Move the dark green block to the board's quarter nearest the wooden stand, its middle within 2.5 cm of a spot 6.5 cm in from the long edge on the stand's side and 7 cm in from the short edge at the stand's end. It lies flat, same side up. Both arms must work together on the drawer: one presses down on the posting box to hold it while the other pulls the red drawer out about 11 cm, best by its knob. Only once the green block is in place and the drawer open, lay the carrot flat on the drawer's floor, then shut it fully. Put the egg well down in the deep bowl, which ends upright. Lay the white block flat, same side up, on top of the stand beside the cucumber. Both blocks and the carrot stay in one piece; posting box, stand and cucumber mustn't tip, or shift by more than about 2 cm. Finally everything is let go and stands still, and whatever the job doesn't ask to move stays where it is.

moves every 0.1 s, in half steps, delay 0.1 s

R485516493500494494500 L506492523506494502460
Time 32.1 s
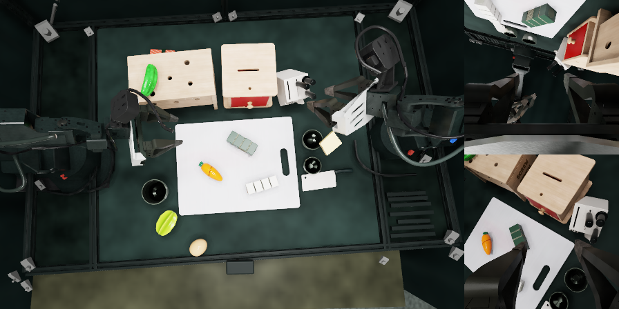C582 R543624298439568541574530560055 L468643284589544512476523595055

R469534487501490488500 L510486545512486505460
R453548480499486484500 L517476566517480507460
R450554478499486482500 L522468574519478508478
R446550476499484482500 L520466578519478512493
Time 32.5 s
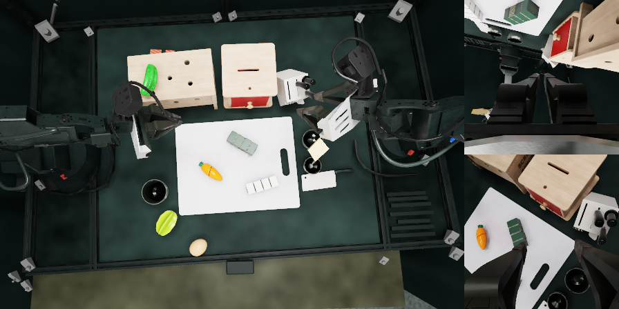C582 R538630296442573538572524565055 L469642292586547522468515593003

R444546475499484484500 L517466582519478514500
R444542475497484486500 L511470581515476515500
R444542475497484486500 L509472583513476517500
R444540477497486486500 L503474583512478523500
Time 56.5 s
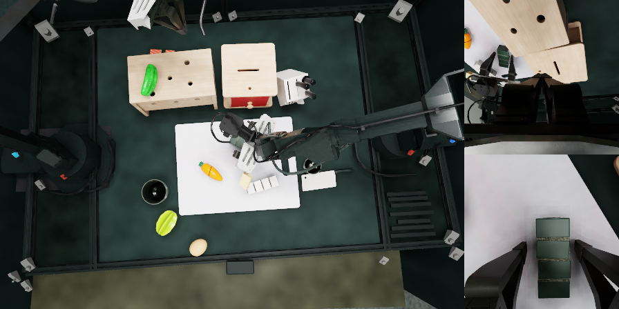C582 R505678284461590520547501588055 L473625335542587476530512595000

R504502502500500498495
R502502500500500498492
R502500500500500500492
R502500500500500500492
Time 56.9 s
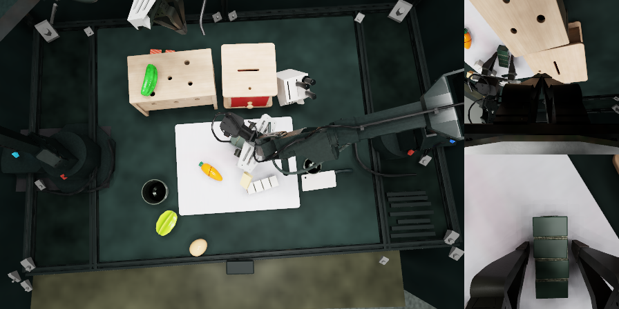C582 R505679284462590520547500588047 L473625335542587476530512595000

R502500500500500500492
R498498500500500500492
R498498498500500500492
R498498498500500500494
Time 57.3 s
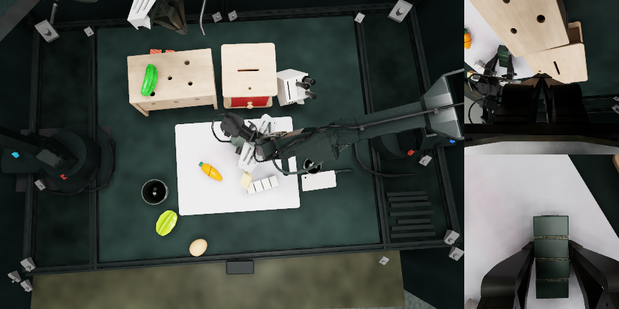C582 R506679284462590520547500588035 L473625335542587476530512595000

hold
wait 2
R498472500500500500506
R496444498
R472436500
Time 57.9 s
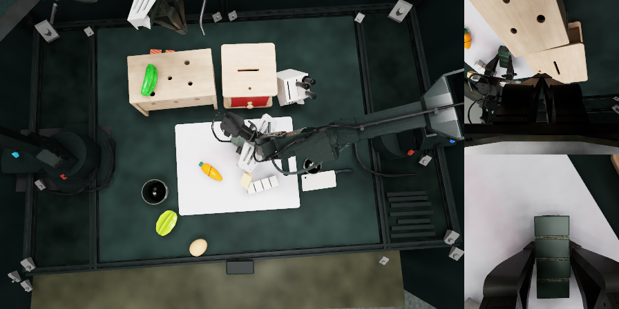C582 R506678284464591521547499588034 L473625335542587476530512595000

R448438498
R428464500
R419492503
R415504503
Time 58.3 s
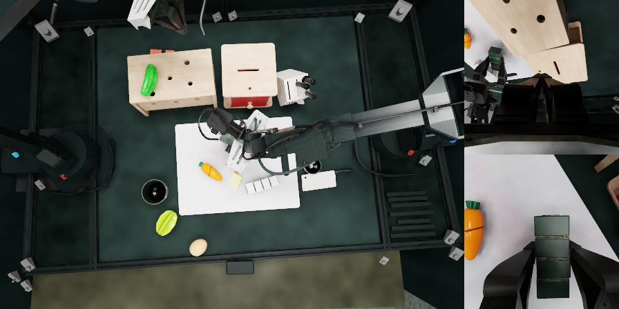C582 R497670284463591520547500588034 L473625335542587476530512595000

R415504503
R415502503
R421502504
R442500501
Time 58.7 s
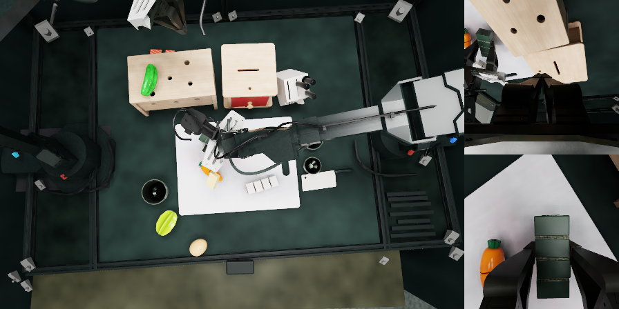C582 R483672284463591520547499588034 L473625335542587476530512595000

R454502504498502502500
R460506501
R464506503
R472502502
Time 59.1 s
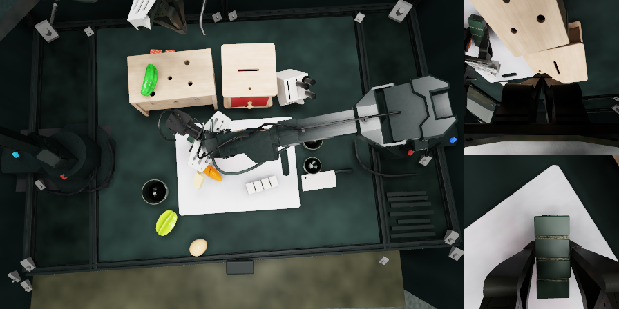C582 R476674284464591520548500588034 L473625335542587476530512595000

R482502505
R488504503
R492506503
R492504503
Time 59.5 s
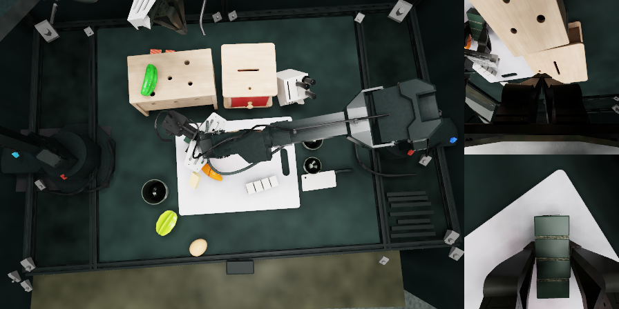C582 R473677284464591520548500588034 L473625335542587476530512595000

R494508505
R496506504
R498504504
R500500506
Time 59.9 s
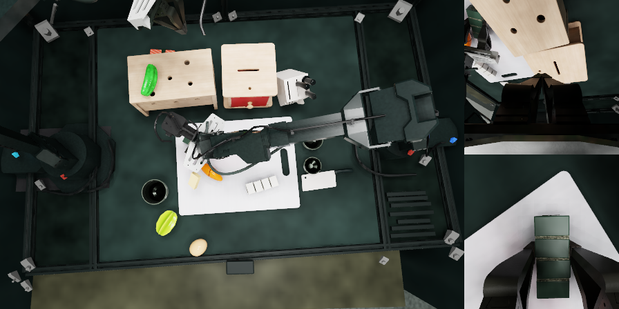C582 R472678284463591519547500588034 L473625335542587476530512595000

R500498504
R500498506
R502498504
R502498504
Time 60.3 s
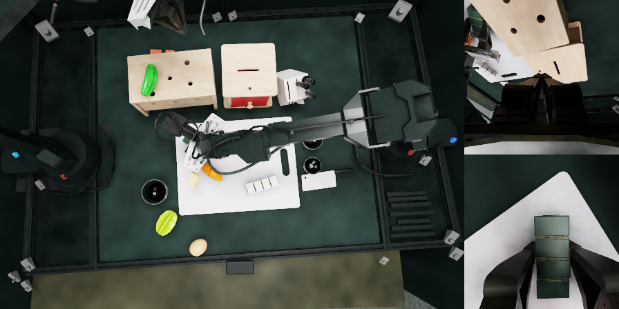C582 R472679285463591520548500588034 L473625335542587476530512595000

R500496500
R500494500
R500496498
R500494498
hold
R500496498
R500496498
R500494498
hold
R500496500
R498496500500500502522 L518516503500502500500
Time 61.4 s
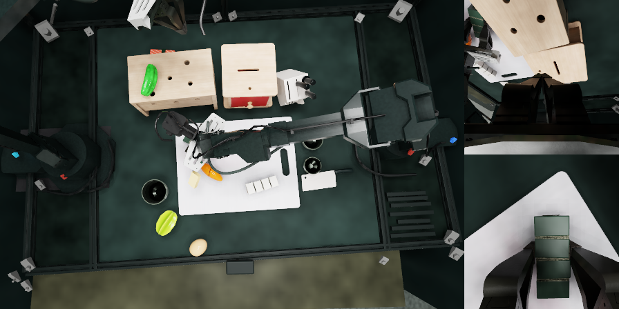C582 R473679285463591520548500588034 L473625335542587476530512595000

R500500500500500500522 L536534507
R498496500500500502514 L553548508498504500500
L562550507496506498500
R504472496 L561552509496506498500
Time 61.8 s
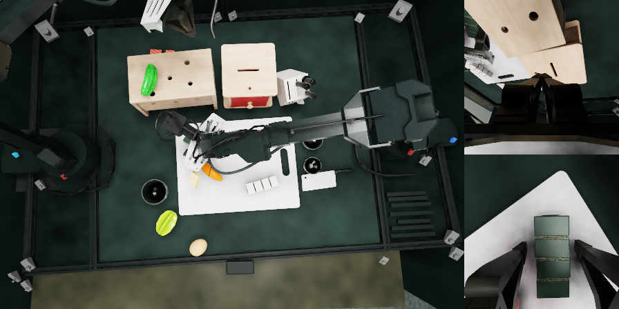C582 R473679285463591520548500588055 L479630336542587475530513594000

R510446495 L563550509498506496500
R515426493502508502500 L563550509498506496500
R515418491504512502500 L563550509496506496500
R518426497508524505500 L562550507496506498500
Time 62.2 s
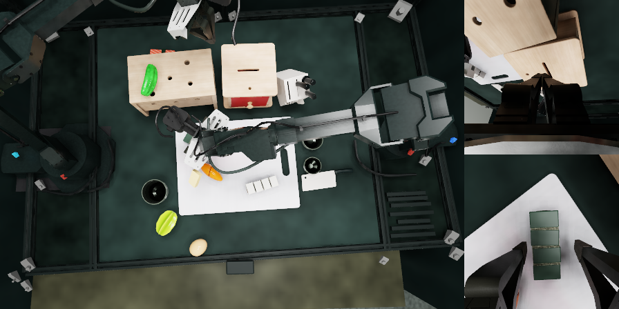C582 R475670285464591522551500586055 L489640338542586472533514593000

R526436502511534507500 L561546509498506498500
R539456511513540509489 L558552507498506496500
R549470518513540509489 L554556506498506496500
R558486525514540505494 L534552503
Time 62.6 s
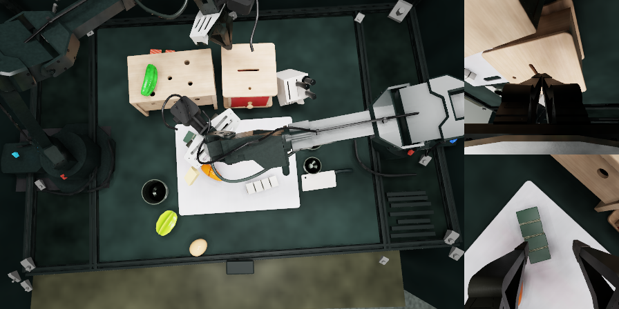C582 R481660287466587534570499572048 L498650339542585468536516592000

R564496527516540503500 L518544503
R568500530516540503500 L508534501
R572504528516540503500 L504530496
R572508528516540503500 L500530494
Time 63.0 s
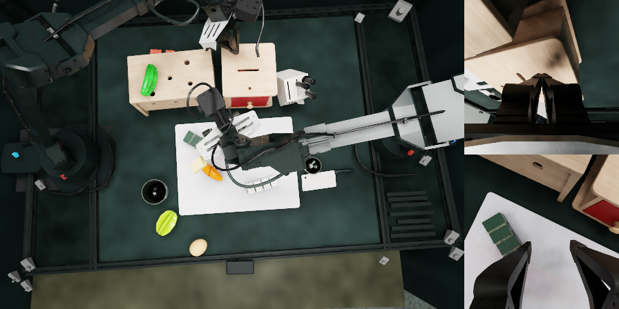C582 R492658292474583549587498550045 L502656341543584468537515592000

R572506528516540503500 L498530494
R570510528514540503500 L498520494
R568512528514540503500 L498516494
R558530525514540501500 L496514494
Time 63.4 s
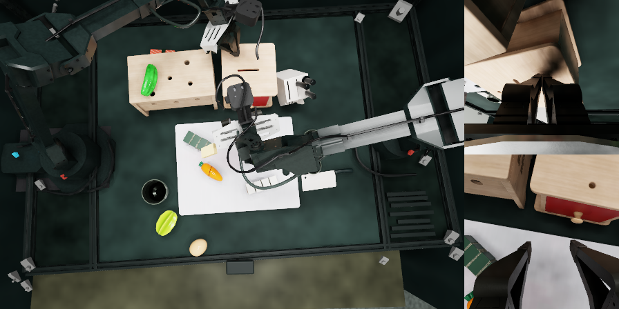C582 R504658298485579560597500525045 L502659341544584468537515592000

R548546524514538501500 L496512496
R530554529512524497500 L496512494
R516560531509510493500 L496514494
R508554529505502490500 L496512494
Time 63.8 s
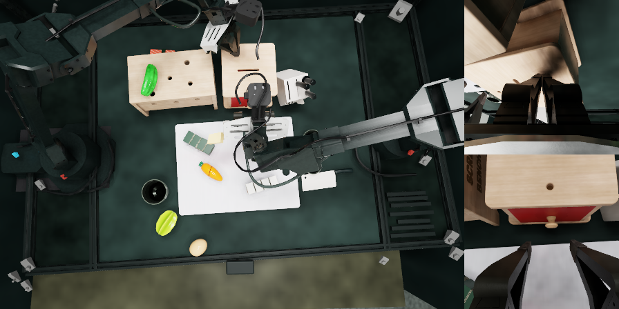C582 R511662302494575566600504505045 L502659341544584468537515592000

R506548531505502492500 L496512494
R504544526505502492500 L496512494
R504540524505500492500 L496512494
R505534516503500492500 L496512496
